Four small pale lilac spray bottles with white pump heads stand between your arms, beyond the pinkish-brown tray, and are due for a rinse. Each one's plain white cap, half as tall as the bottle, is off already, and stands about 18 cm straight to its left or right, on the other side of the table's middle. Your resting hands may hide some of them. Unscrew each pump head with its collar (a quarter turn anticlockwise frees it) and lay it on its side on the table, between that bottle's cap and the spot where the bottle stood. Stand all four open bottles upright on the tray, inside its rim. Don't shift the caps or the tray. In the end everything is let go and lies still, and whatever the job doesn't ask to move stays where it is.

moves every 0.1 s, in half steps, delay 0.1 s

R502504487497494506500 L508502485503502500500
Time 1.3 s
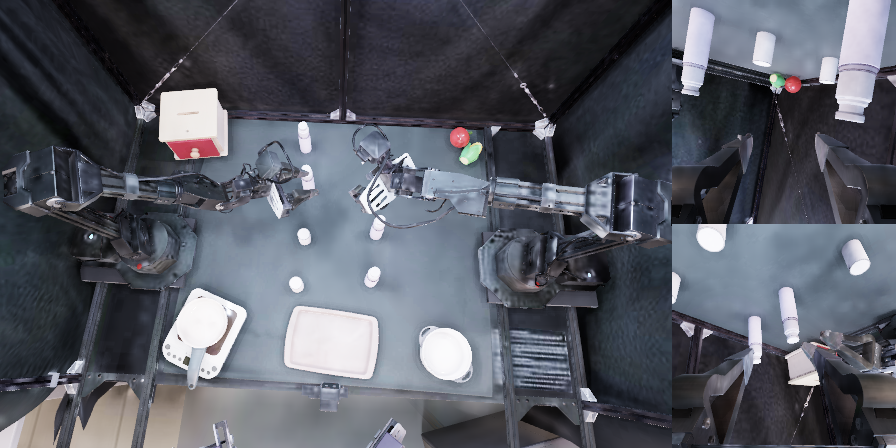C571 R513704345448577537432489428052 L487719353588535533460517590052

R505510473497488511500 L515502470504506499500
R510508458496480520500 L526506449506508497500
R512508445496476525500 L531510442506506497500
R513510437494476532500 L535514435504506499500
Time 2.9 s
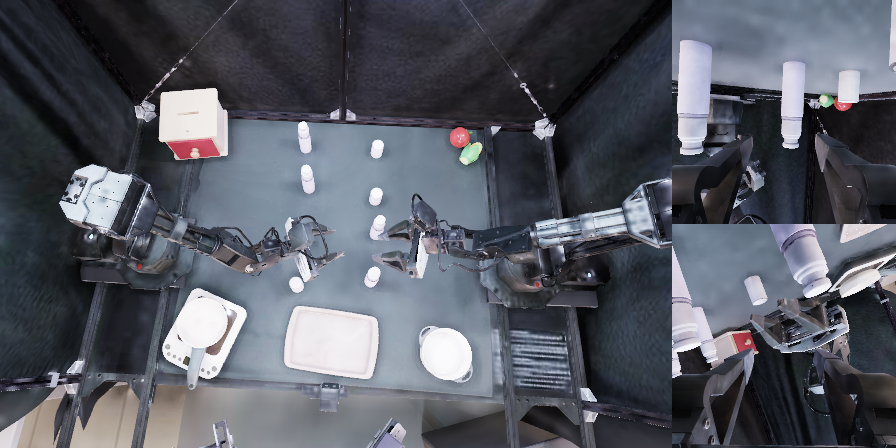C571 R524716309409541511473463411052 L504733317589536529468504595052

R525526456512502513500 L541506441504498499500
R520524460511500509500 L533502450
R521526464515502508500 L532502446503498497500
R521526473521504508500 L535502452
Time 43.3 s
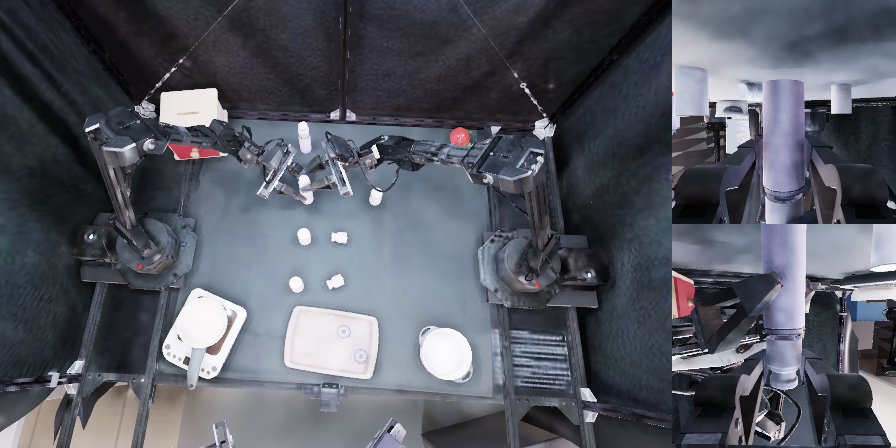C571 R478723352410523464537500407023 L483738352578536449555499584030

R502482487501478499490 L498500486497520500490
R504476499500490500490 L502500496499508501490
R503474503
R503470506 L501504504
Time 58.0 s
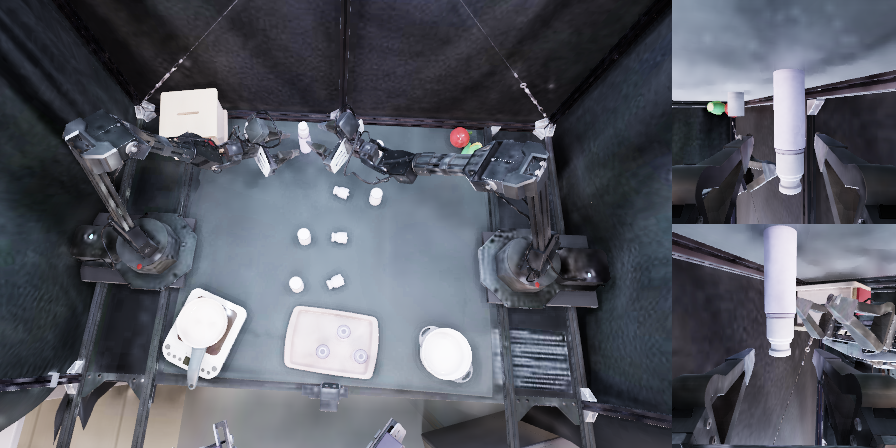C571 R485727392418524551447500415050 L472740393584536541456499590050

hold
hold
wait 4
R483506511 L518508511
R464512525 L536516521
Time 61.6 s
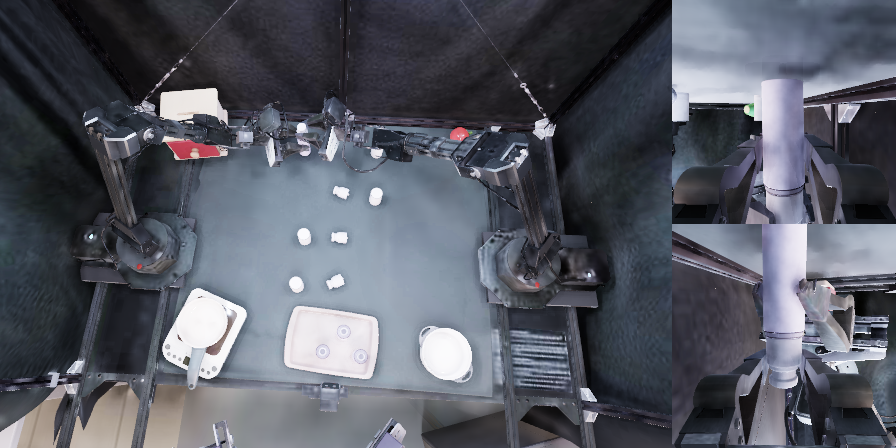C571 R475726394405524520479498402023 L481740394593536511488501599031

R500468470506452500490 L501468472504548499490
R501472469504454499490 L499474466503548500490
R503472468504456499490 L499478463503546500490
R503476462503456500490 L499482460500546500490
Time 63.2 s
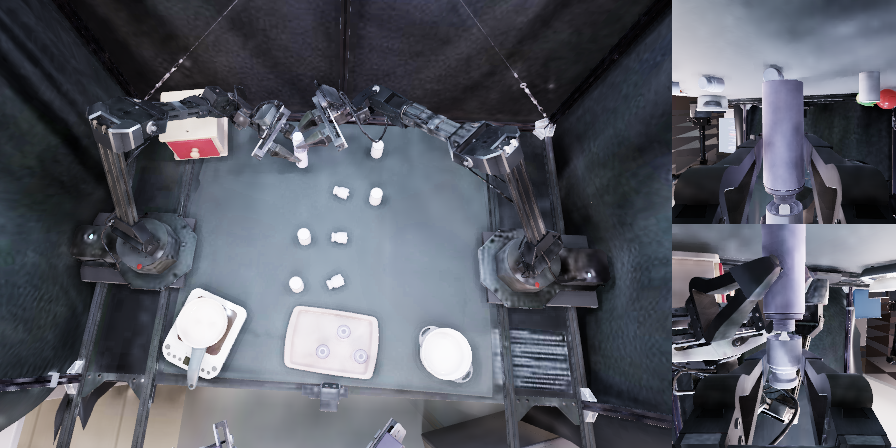C571 R474715379411525462538498408023 L480733379582536456547500588031

R503458506503502506490
R502464509
R502466509
R502468509
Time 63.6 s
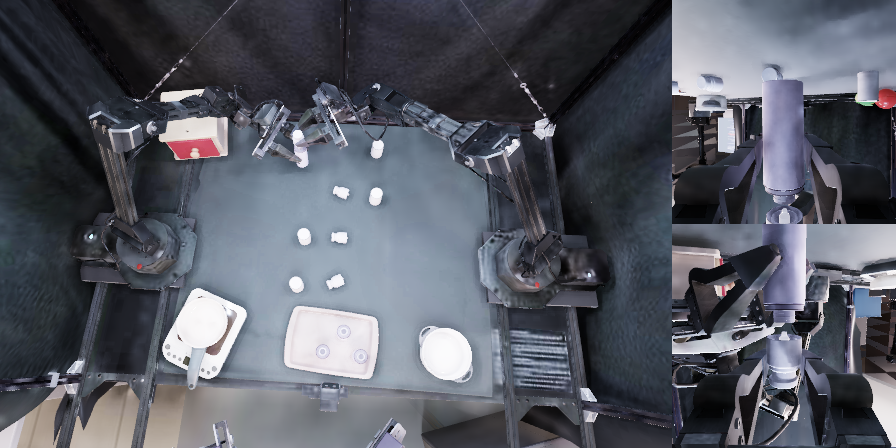C571 R475714379411525462538498408023 L480733379583536457546500589031

R504470507
R503468506
R501476504
R501486504
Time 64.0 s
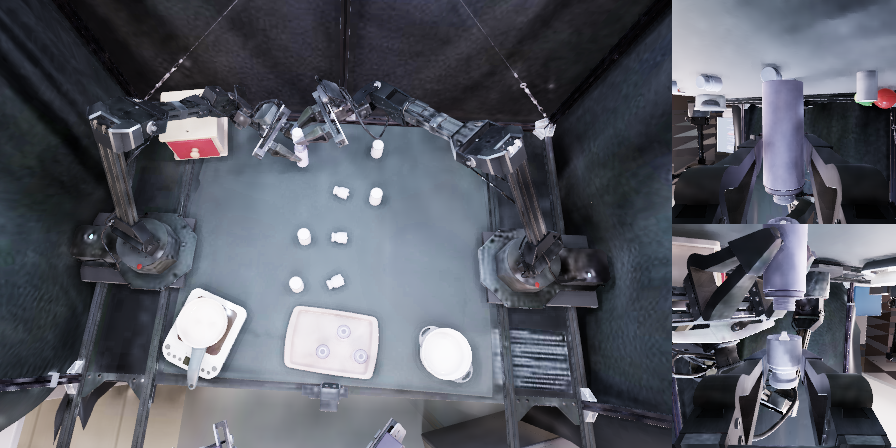C571 R475710379410523463538500408023 L480733379583536457546500589031

R501494504
hold
R503498506
hold
R503500503
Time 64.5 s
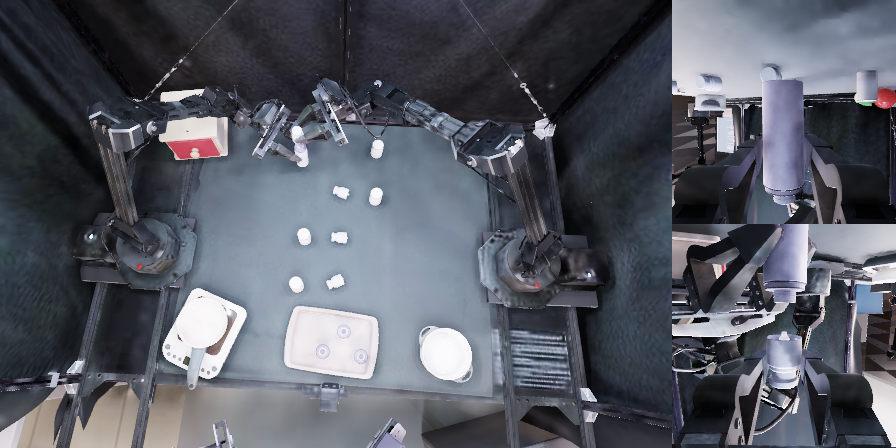C571 R475709379410523463538500407023 L480733379583536457546500589031

hold
hold
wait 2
R507508505503516494490 L502508482500496500490
R515512511506530489490 L503516465500492500490
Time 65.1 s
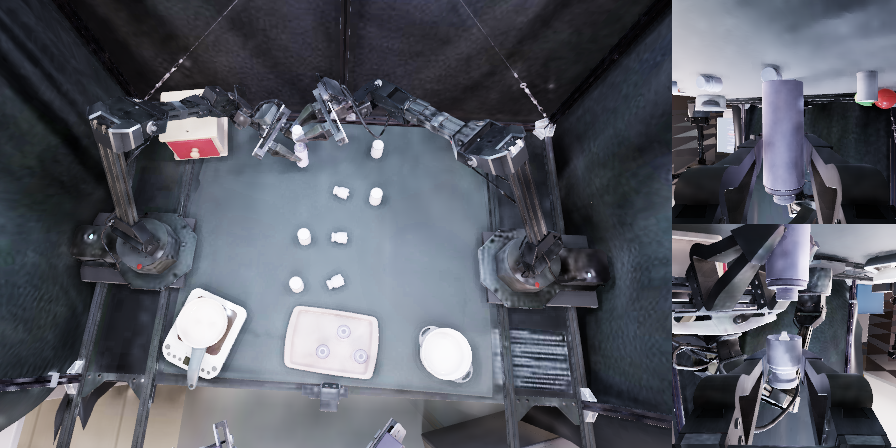C571 R475710380409524466535500406023 L480734379583536458545500589031

R525524510508540485490 L507516439500490500490
R528536501508540485490 L513510423501488499490
R524552491506538483490 L519504414500486497490
R522558485506534483490 L525502412499486499490
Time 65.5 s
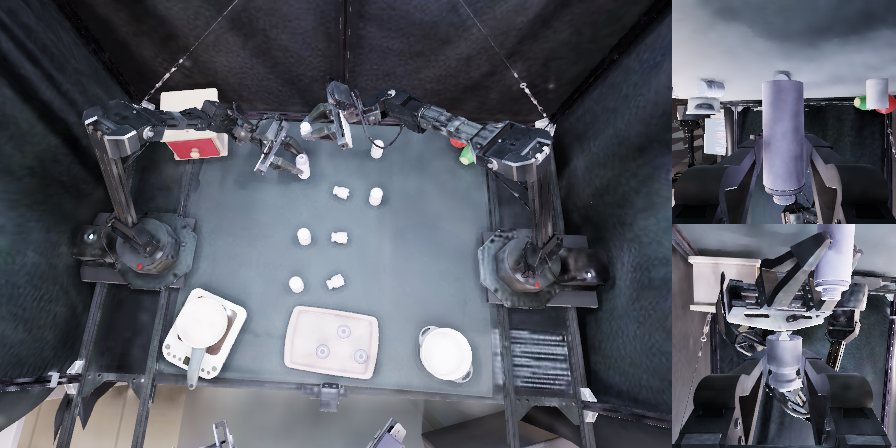C571 R481713384406533492509504401023 L482737368586536464538500592031

R515550484503524486490 L518500431500490500490
R513552482502524487490 L520498433500490500490
R515556484503526486490 L521494429500490500490
R512558481503524486490 L522492426500492500490
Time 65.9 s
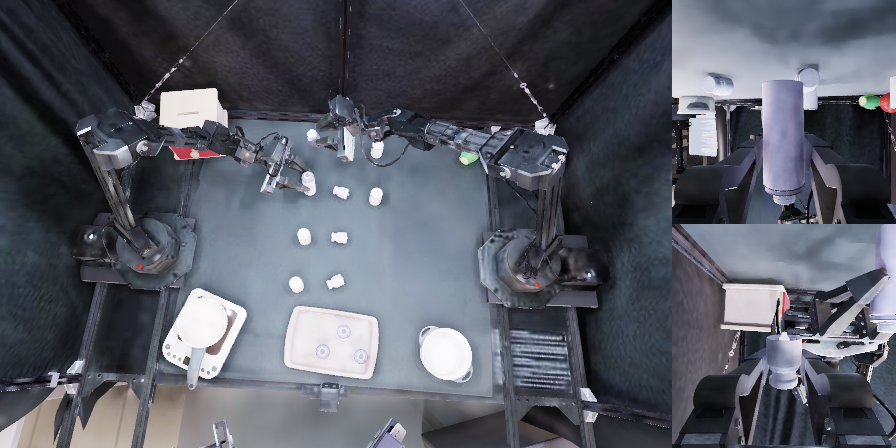C571 R485720384409540511492508401023 L486736357589536471531500595031

R508558479502522485490 L524492423500492500490
R508562479501524483490 L523490422500492500490
R511560482498524483490 L523492422500494500490
R511558482498522480490 L519492420500494500490
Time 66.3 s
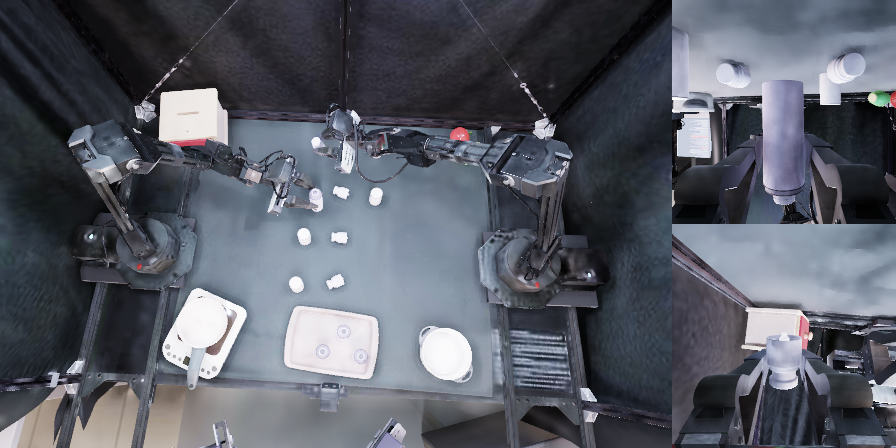C571 R487728383415547526477512403023 L492734344590535475527499596031

R512556486498520480490 L518492419499494501490
R513556485498520477490 L516492417500494500490
R512550486495520477490 L511494414
R513552488493518474490 L502498414
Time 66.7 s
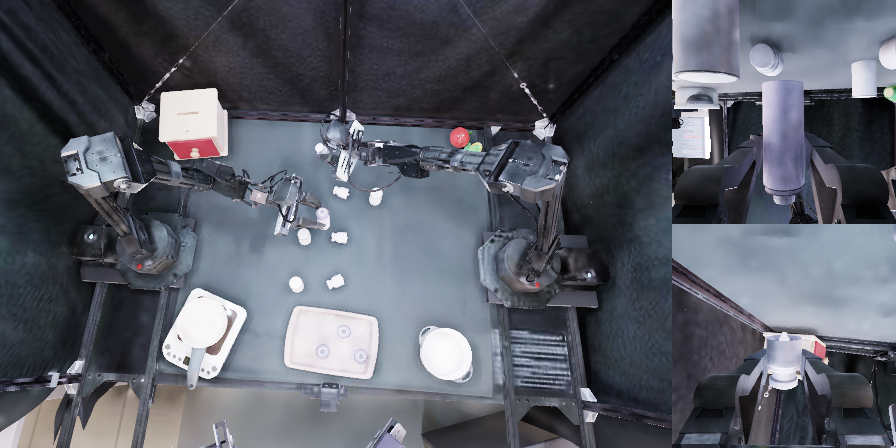C571 R490735383426556537465515408023 L496732331591535479523498597031

R512548492494516476490 L501496415499498501490
R507540499493514474490 L497498414
R507540502490512474490 L491500413
R507546502486510473490 L488502413
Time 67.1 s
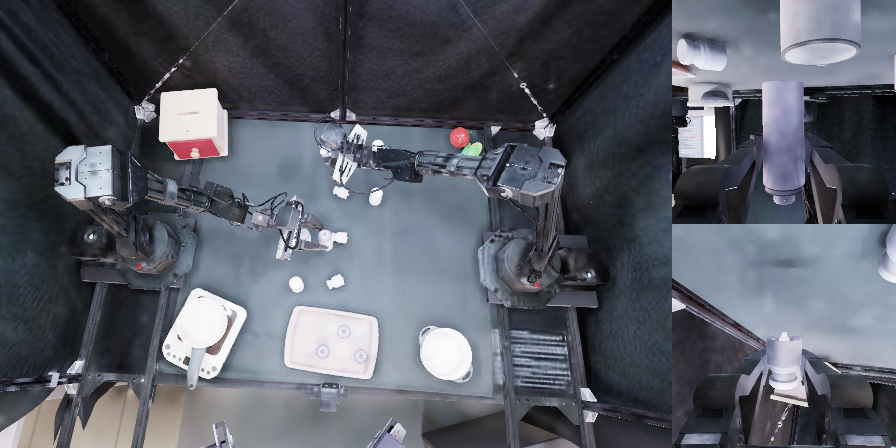C571 R493739384440567543458519411023 L497731316592534480522498598031

R507544505481510474490 L485504413500504503490
R507540507480508475490 L482504413
R509536510480508475490 L481506417
R512534516478506474490 L478508414500504503490
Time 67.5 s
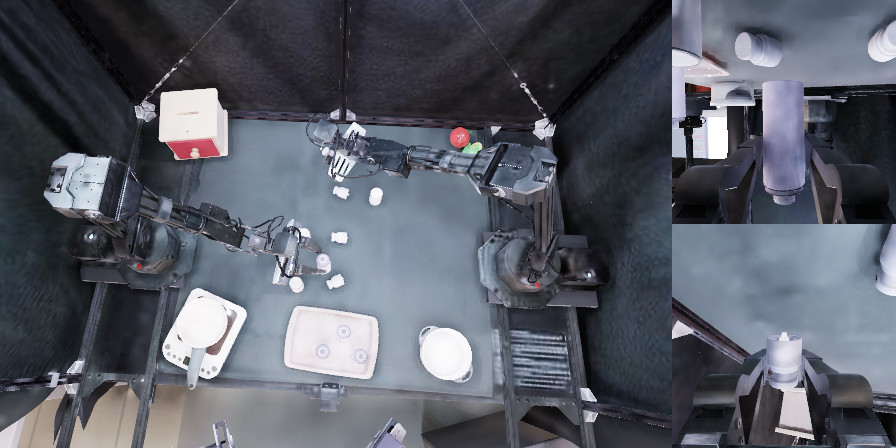C571 R495742384452580537455514412023 L495731301591535479523498597031

R517530525478506474490 L478510414499506501490
R517528525480506475490 L479512421
R519530526478504474490 L478518423
R519526526477504472490 L476524421501504501490
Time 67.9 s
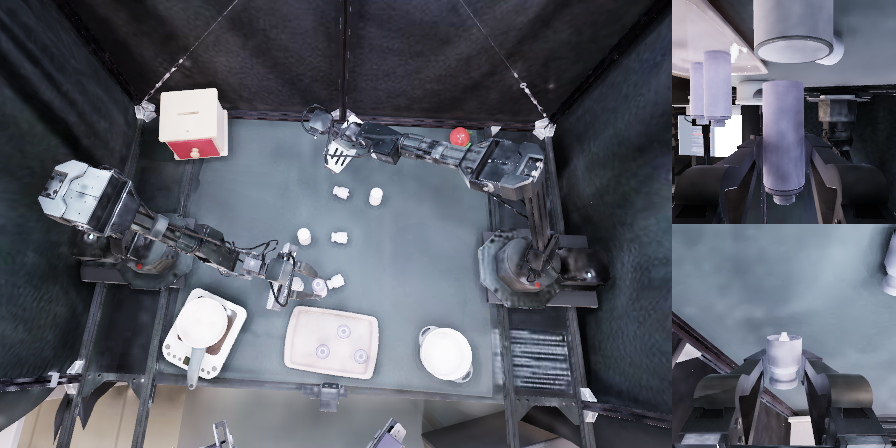C571 R498744388466590528454509412023 L492732287591535477524499597031

R517526525481504477490 L482520433
R519526521480504475490 L486520437
R519528521480504475490 L490522444
R516524518481502477490 L489522447
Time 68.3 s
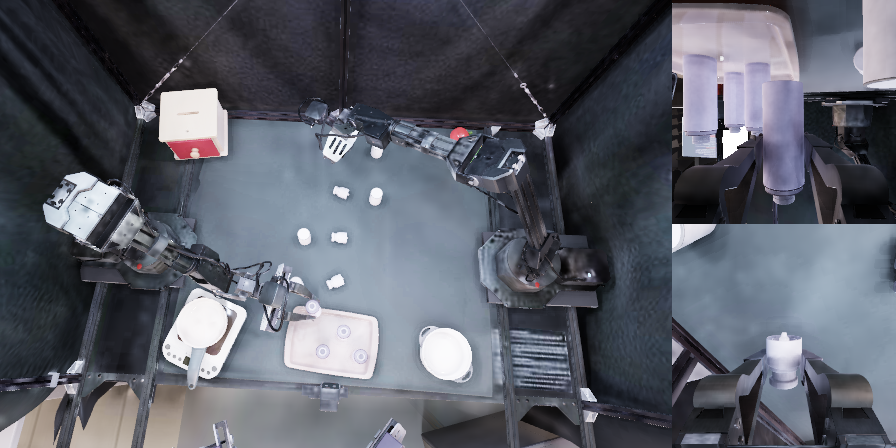C571 R501745391479597516452504412023 L490735276591535477525500597031

R516526515481502477490 L490524457500500500490
R515526511484504480490 L493524469
R512528508485502481490 L495522477
R510524507488502484490 L495518483504500499490
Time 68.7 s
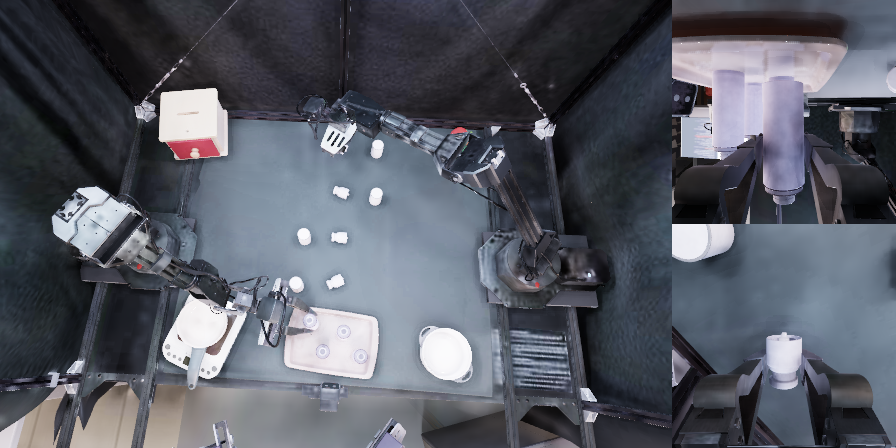C571 R503747393491599506450500413023 L488739271591535477524501597031

R510522507491502487490 L496514484
R508526506493502487490 L496514487
R505528506493500487490 L498516491
R507532505494500484490 L497518494
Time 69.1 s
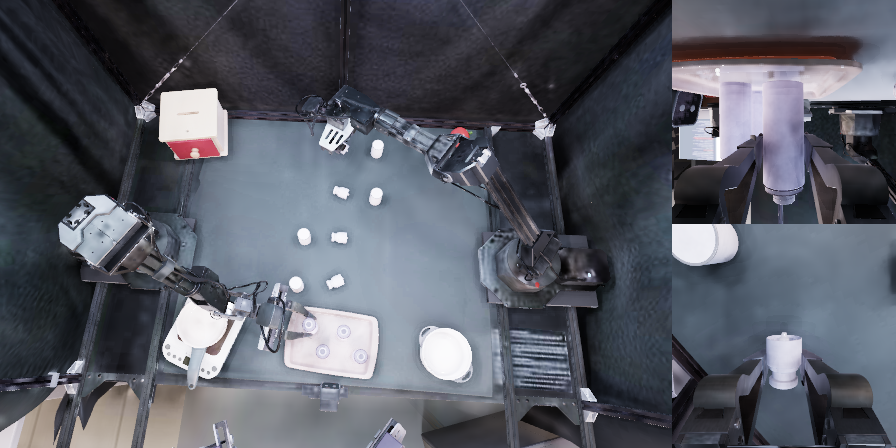C571 R504749393497600500450499414023 L488742269591536479523499597031

R506530503494500484490 L497516494
R506526503496500490490 L498510491
R501518501 L498506491
R503516503 L499502493
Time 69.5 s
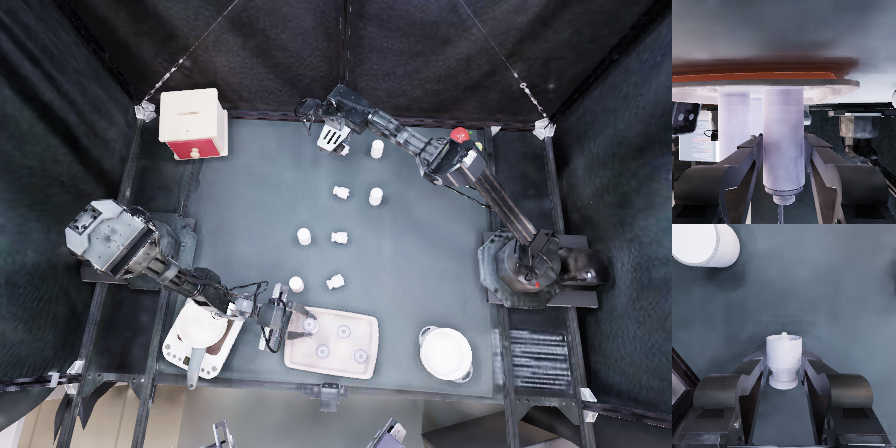C571 R504751393502600497449499414023 L488743270591535479523499597031

R501514504 L497504494
R503516503 L497502494
R501514501 L497504494
R500512500 L497502494
R500506500 L497504497
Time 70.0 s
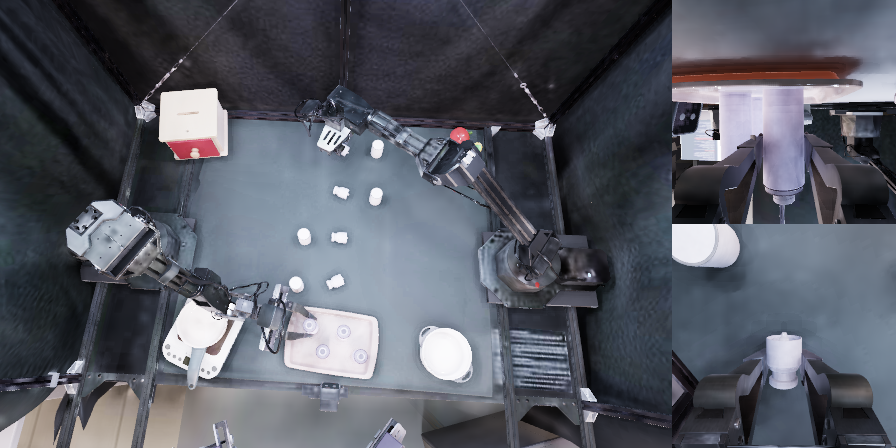C571 R504752393503600497449499414023 L488743269591535478524499597031

L496502496
L497502497
hold
hold
L497504500
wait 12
R501500501499500499514 L499502501500500500514
R500500500499500499511 L500500500500500500511
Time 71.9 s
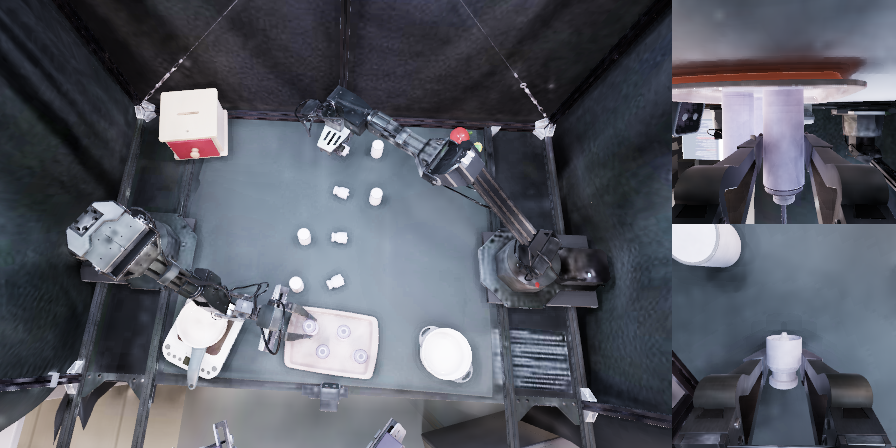C571 R505753393504600497449499414024 L488743269591535478524499597032

R498496504500500500509 L499502501501500501509
R497496503 L503492503
R498496504 L505490506
L505490506
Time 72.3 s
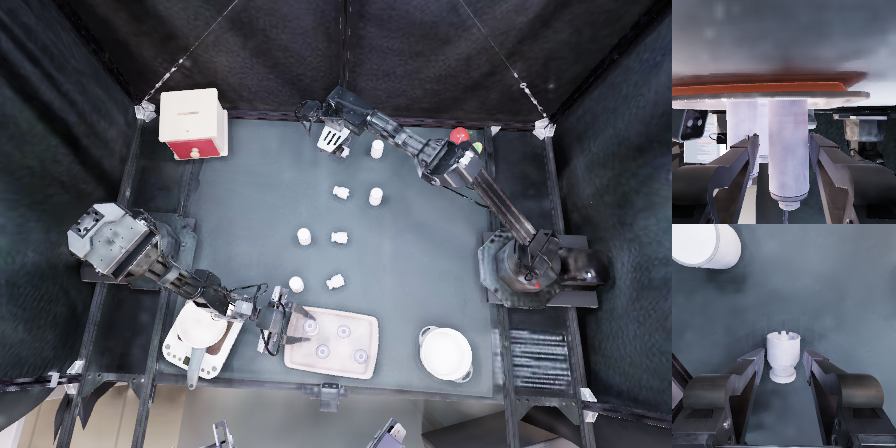C571 R505753393504600497449499414033 L487745268590537477525499597040

R497484503507500510518 L491486508499498499510
R496470501512500519518 L477482510499500499510
R496440504519500529511 L460476512500500497506
R493424504520500533500 L450476511
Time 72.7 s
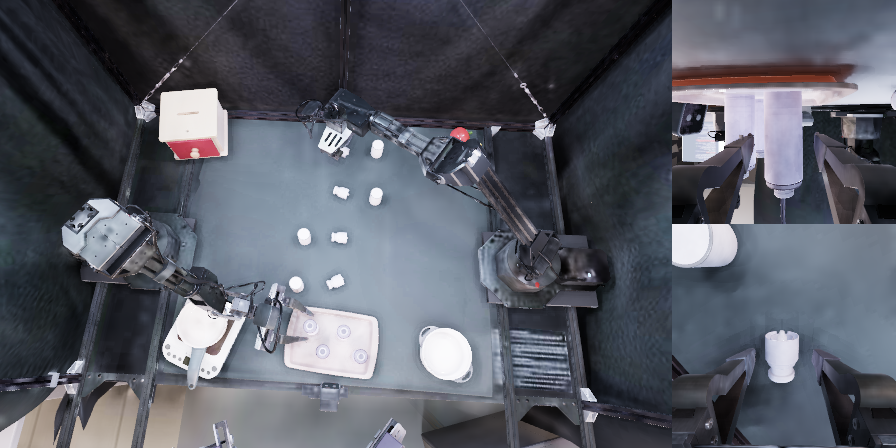C571 R504751393496600502449500414050 L484743270591536478524499597050

R498438504516500526500 L459480505
R504448504512500519500 L467482503
R511458503508500512500 L474484505
R513458505508500512500 L476484503
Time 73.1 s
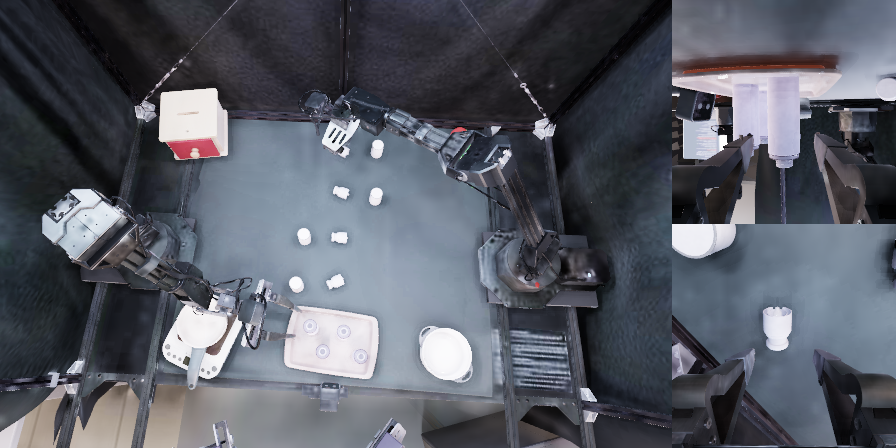C571 R503742393483598510449500414050 L478739271591535478524499597050

R513464505507500510500 L479490503
R508466503505500509500 L482492501
R508472503504500507500 L484494501
R510474502504500507500 L484494501
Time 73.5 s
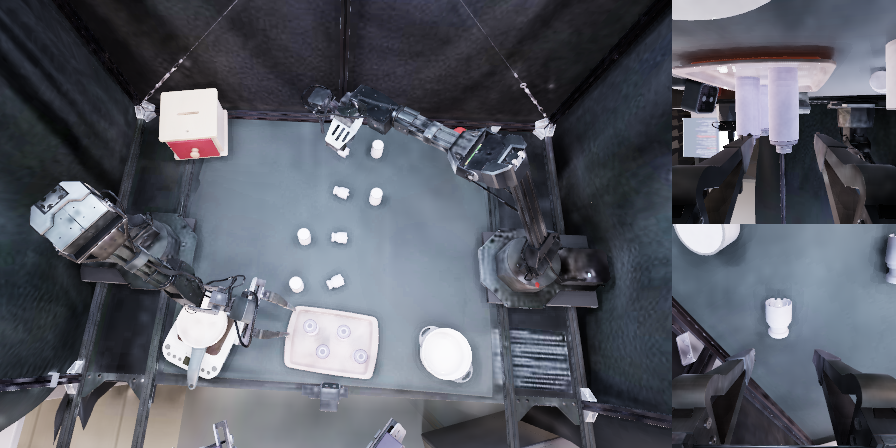C571 R503738393478597512450500414050 L475737272591535478524499597050

R508474503504500507500 L484494501
R510474505504502507500 L487496501
R510482505 L490500498
R508486503 L493502498
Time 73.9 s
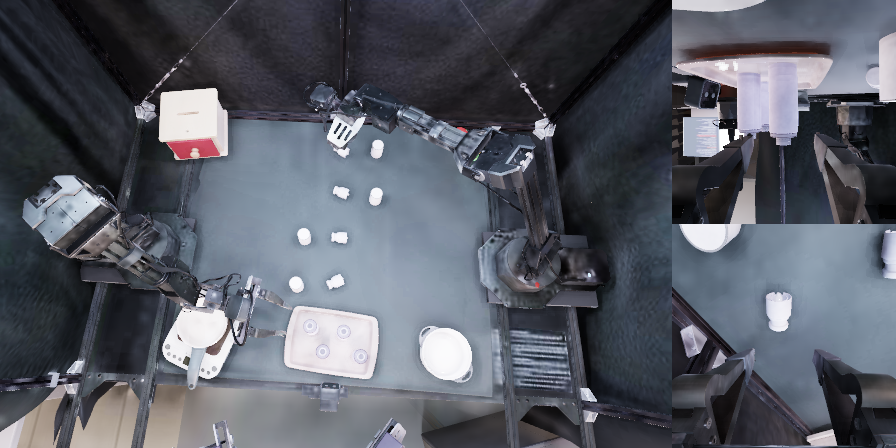C571 R503735393475596514450499414050 L473735273591535478524499597050

R508490503 L497502497
R507490502 L497504497
R508488503 L497504497
R506494503 L499504499
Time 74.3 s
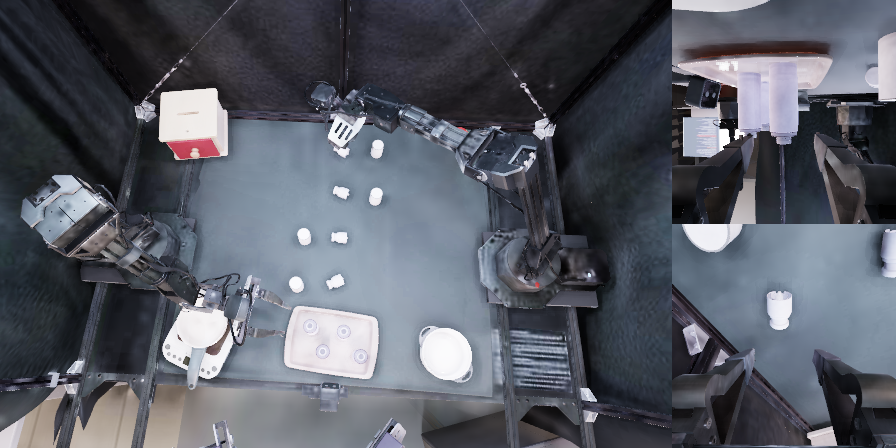C571 R504735393474596514449499414050 L473735273591535478524499597050

R506496503 L499504499
R503498500 L499504499
hold
hold
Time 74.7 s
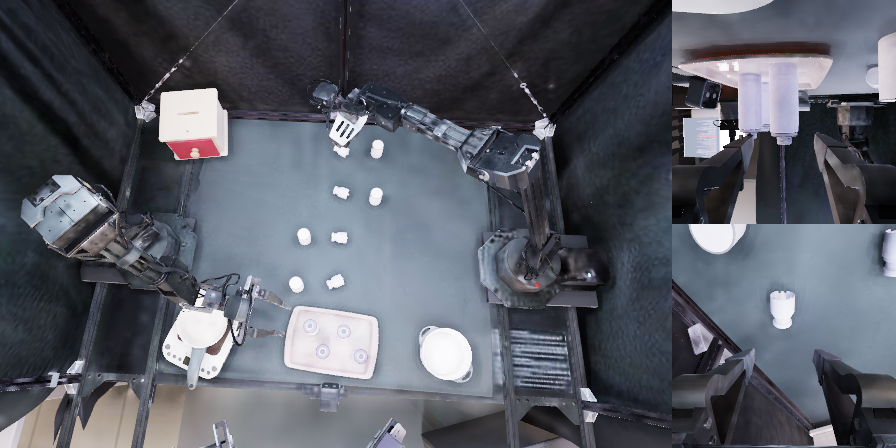C571 R504734394474595515449499414050 L472735272591535478524499597050

L499504499
hold
hold
hold
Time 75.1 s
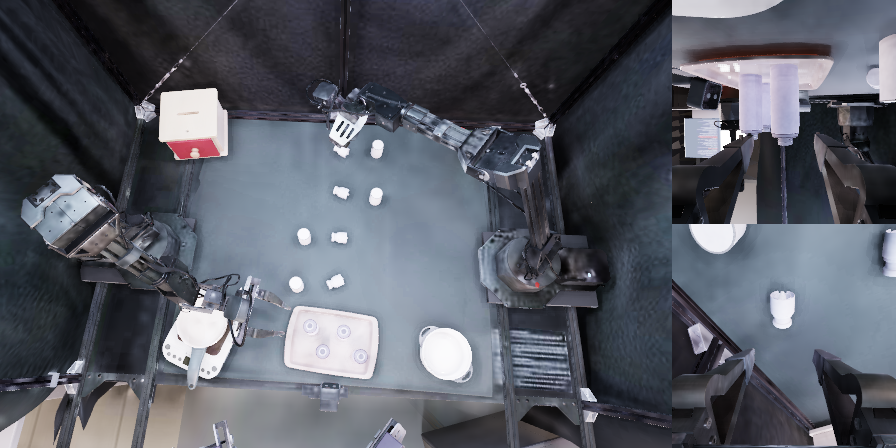C571 R504734394474595515449499414050 L472736272591535478524498597050

hold
hold
hold
hold
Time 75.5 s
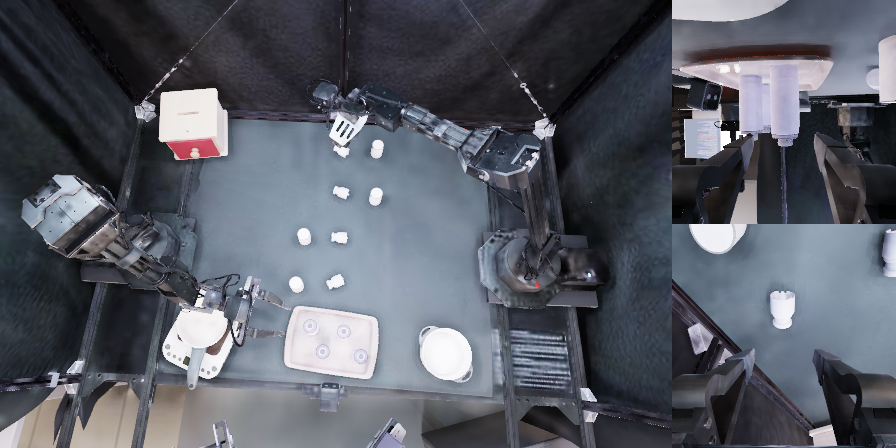C571 R504734394474595515449499414050 L472736272591535478524498597050

hold
hold
hold
hold
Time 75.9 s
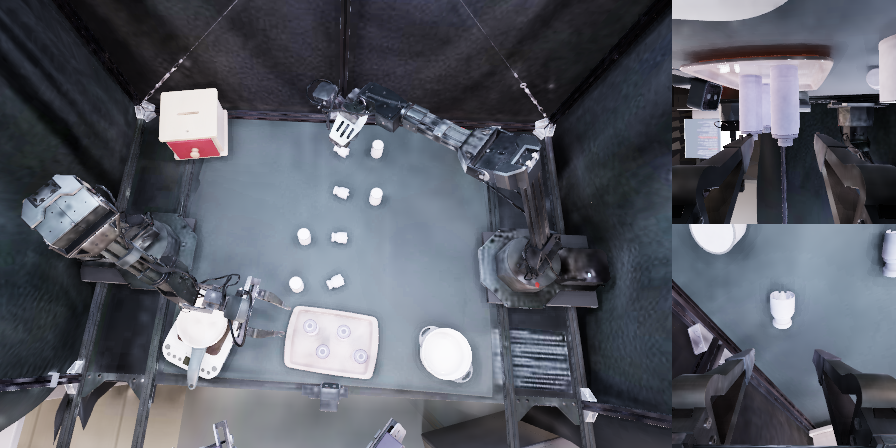C571 R504734394474595515449499414050 L472736272591535478524498597050

done
